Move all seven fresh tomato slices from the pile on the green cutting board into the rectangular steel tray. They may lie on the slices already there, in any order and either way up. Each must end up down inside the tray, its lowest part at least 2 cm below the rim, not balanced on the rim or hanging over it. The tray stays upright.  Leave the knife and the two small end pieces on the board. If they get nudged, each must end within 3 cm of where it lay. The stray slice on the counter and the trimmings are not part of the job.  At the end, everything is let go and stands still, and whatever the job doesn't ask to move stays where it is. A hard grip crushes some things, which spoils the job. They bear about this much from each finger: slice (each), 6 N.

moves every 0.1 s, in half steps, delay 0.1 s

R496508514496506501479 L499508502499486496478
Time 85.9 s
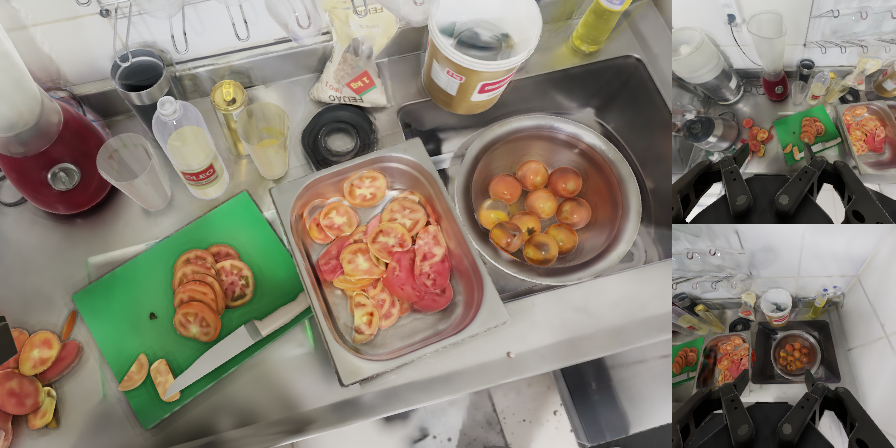C569 R592614315488585551597500524088e609573163 L415619271488587547597500525087e469573128

R491516527491514502479 L501516502499472489478
R481530551487520503480 L502528507500460485480
R471540571484524504500 L500538508498454485500
R458544582483524504500 L499544512500454485500
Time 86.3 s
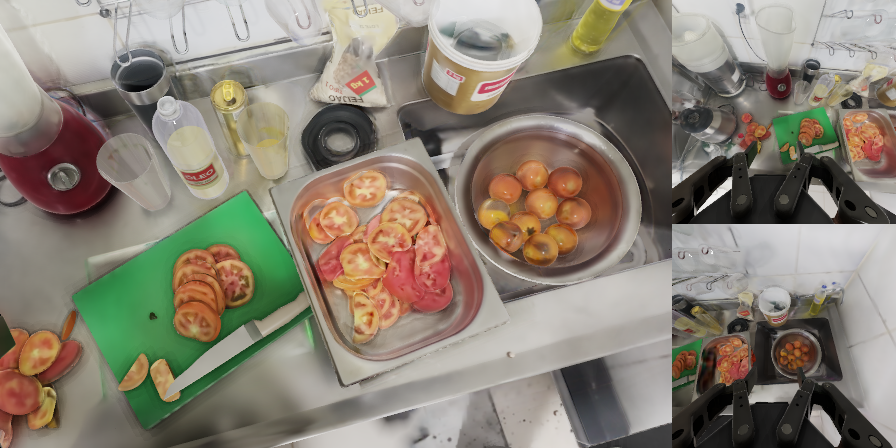C569 R590619320490587548599502516067e608567169 L417623271486589544591494541066e471572130

R450546588483522504500 L496548514499456487500
R450540582483520504500 L496544514499462487500
R443538578484518504500 L497542512501464488500
R436536572486518505500 L498542514501466488500
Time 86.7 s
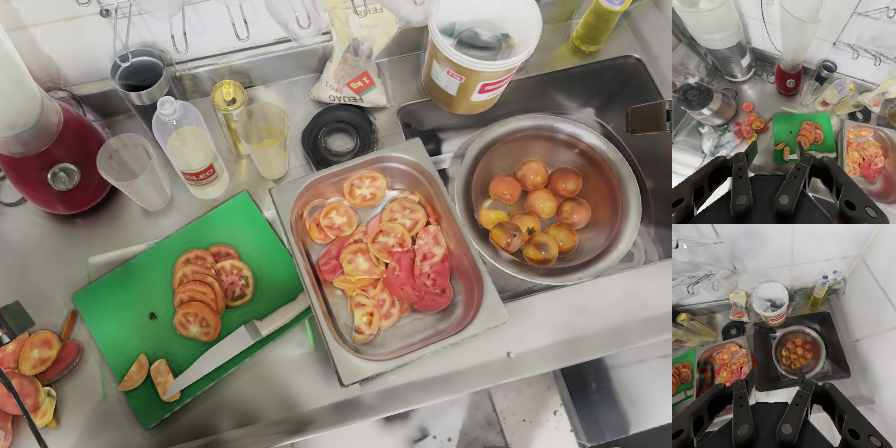C569 R583625328493590543600503508067e605557181 L417629272484590540582490556066e474569134

R431536567488518505500 L498542514501466488500
R423536559488518505500 L501546513501466488500
R416534553488518505500 L501546513501464488500
R415532548488520505500 L501546513501464490500
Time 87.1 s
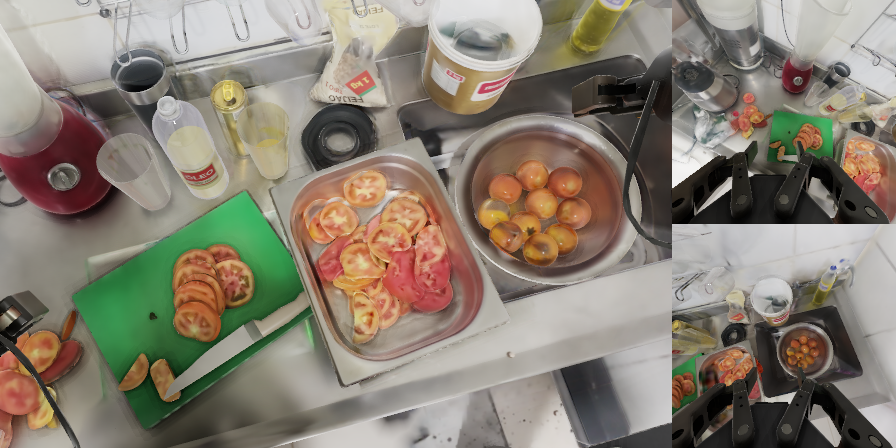C569 R573632335496592538600505501067e601550194 L418635273483591537571485569066e476566139

R410530543488520505500 L501546513501466490500
R409530539488520507500 L501546513501466490500
R410530535488520507500 L501546513501466488500
R410530530488518505500 L501546513501464488500
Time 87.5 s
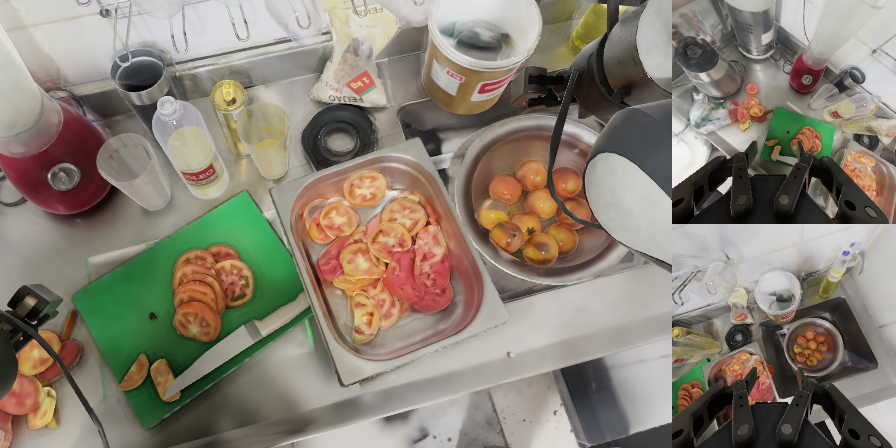C569 R557638339497594533599506491067e596547206 L419643275482593533556482581066e477562144

R407528525488518505500 L501546513501464488500
R405528523488518505500 L501546513501466488500
R406526519488520505500 L503546513501466488500
R407526515489520503500 L503546513501466488500
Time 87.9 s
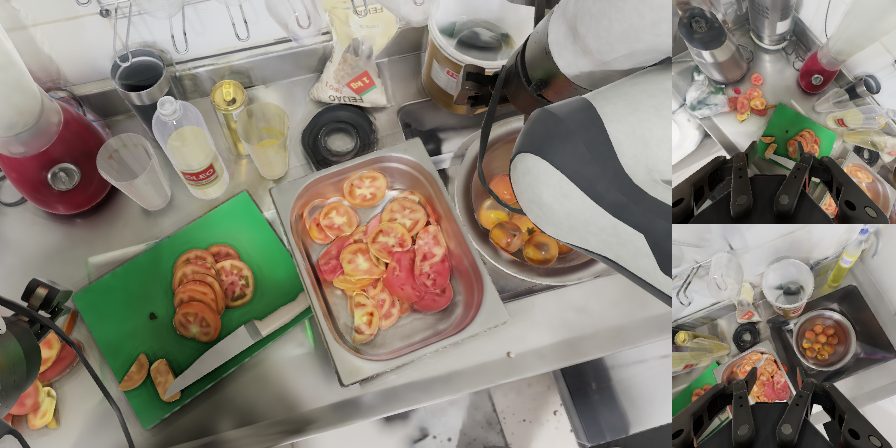C569 R543642339497596529598508484067e593545215 L420650276482594530541480589066e478559150

R410526512487520503500 L503546513501466488500
R413526509487518501500 L503546511501464488500
R414526507487518501500 L503548511501464488500
R414524507487518501500 L505548512501464488500
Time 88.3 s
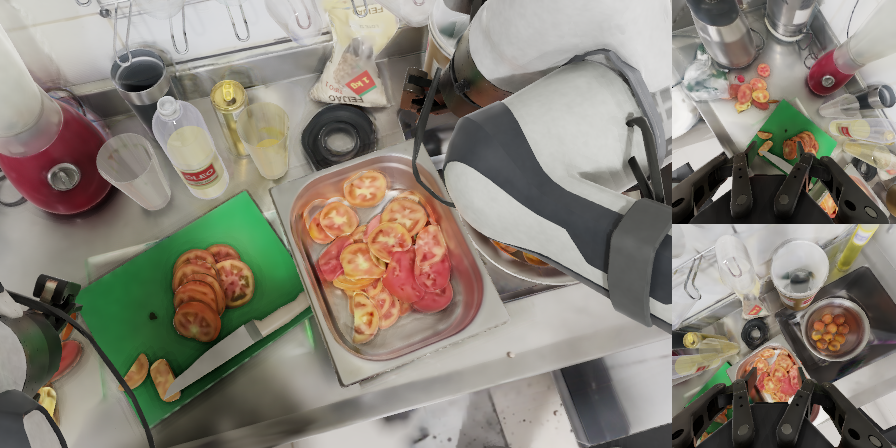C569 R531646339497597525597509476067e590545223 L421656277483595527526478594066e477556156

R412526504487518501500 L505548512501466488500
R409526501488518499500 L505548512501466488500
R407526499488518499500 L506546510501466488500e503482559
R406528496485518500500 L508546510501466488500e503482559
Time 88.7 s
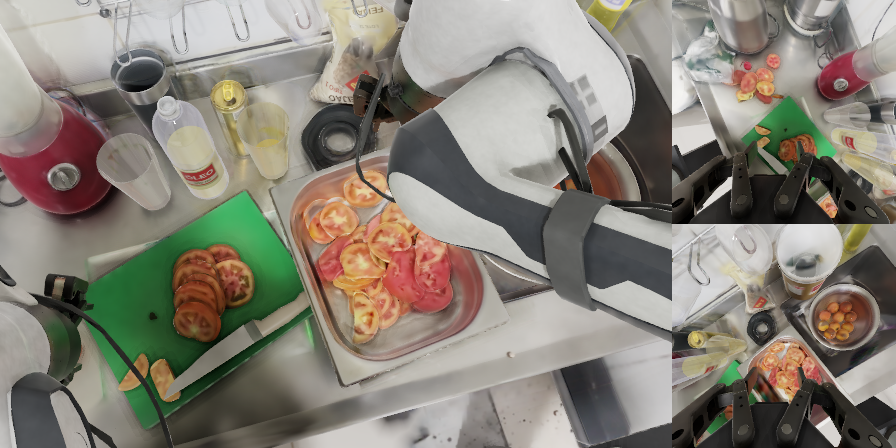C569 R518651337498598520594509468067e588545232 L423663277484596524509478597066e477553163

R404530494485518500500 L508546510501466490500
R405530492487518501500 L507544512501464490500
R403532491487518501500 L509544513501464488500
R402534487487516501500 L509546513501464488500
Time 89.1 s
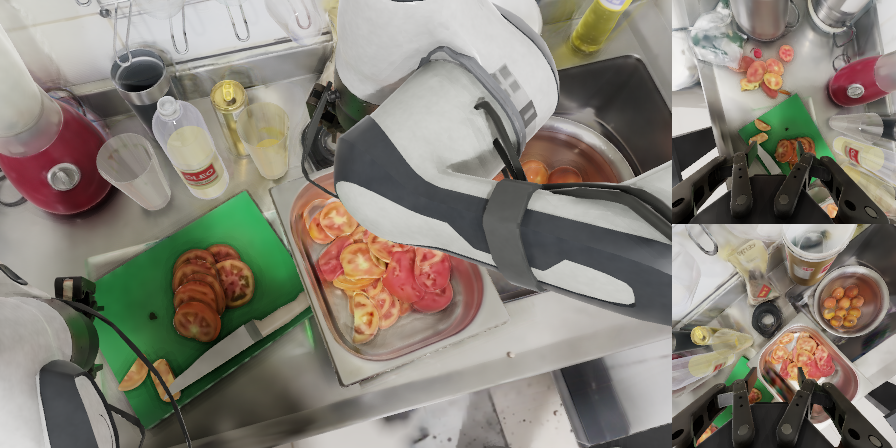C569 R503656334498599514591508459067e584548244 L425671278485597520489478597066e476550170

R402534487487516501500 L511544515501466488500
R404536488487516501500 L511544515501466488500
R406538488487518501500 L512544516502466486500
R406540486487518501500 L512544516502466486500
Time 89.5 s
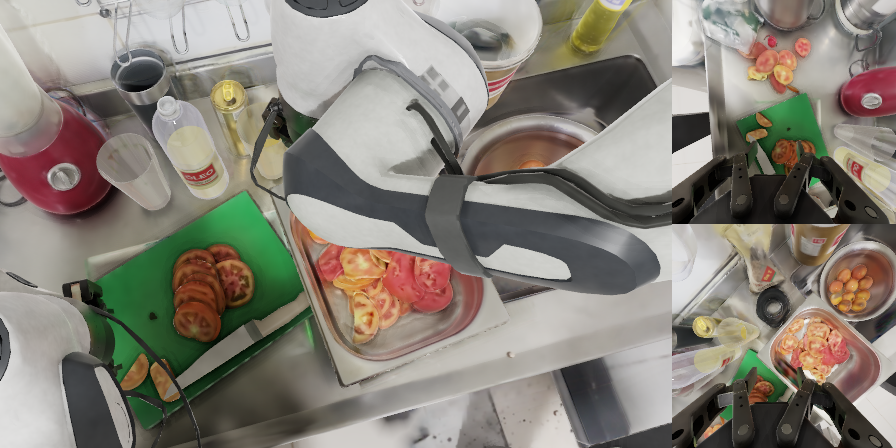C569 R489661330497600509588507452067e580552253 L427677278487598517472480594066e474548177

R408546487487518501500 L514544516502466486500
R410550487487518501500 L514544516502464486500
R414552488488518499500 L516544517502464486500
R420558492488518499500 L517544515502464486500
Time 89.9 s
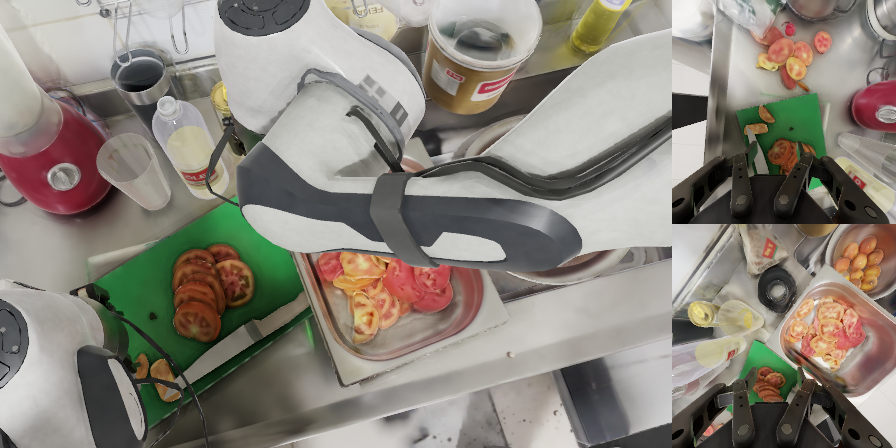C569 R477669326495600503583505445067e574558262 L429684278490598515456482588066e470547185

R421564492488518499500 L519544515502464486500
R427564494490516499500 L517542515502466486500
R435572496490518499500 L517542515500464485500
R441578497488520499500 L519542513500460484500
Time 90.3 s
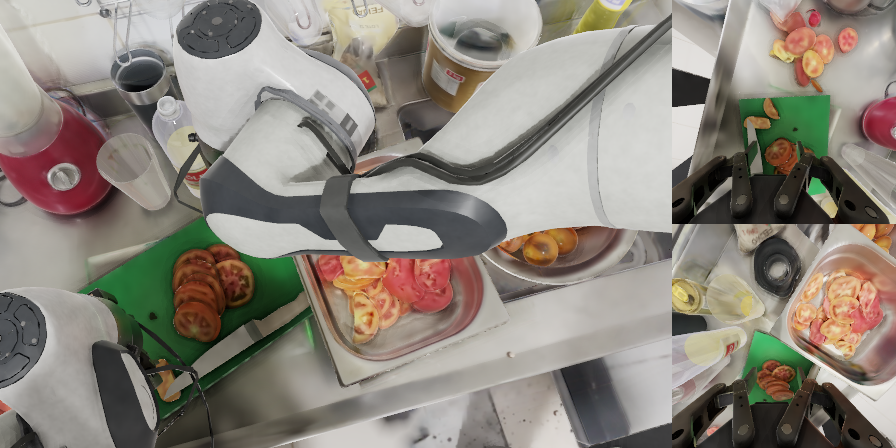C569 R468677324495600498580503440067e569564268 L432689279493599514443485581066e467546191

R452566500492518500500 L515534514502466486500
R460566504494512500500 L515534512502464486500
R466562506498508501500 L513530512502464486500
R471552507500506500500 L513526512501466488500
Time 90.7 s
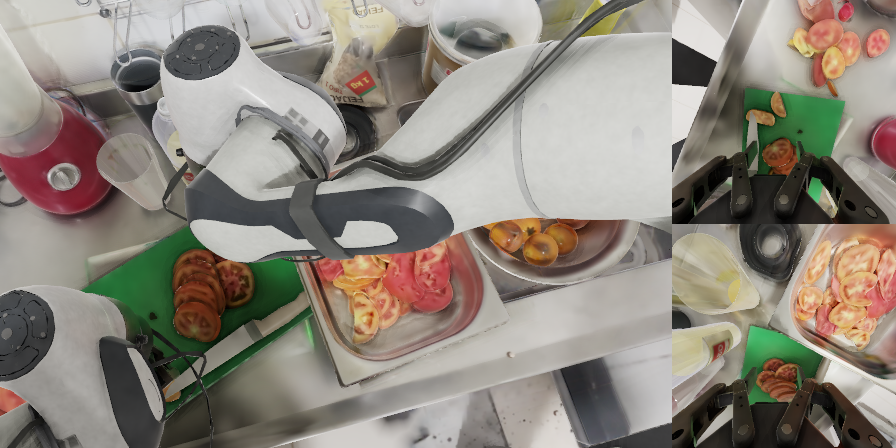C569 R463688322495600493576499435067e563571273 L434695279497599512429490569066e462545197

R477546509 L512522511501468488500
R481540510 L510518511503470488500
R485534511 L508516510503472488500
R487528509 L506512510503476490500
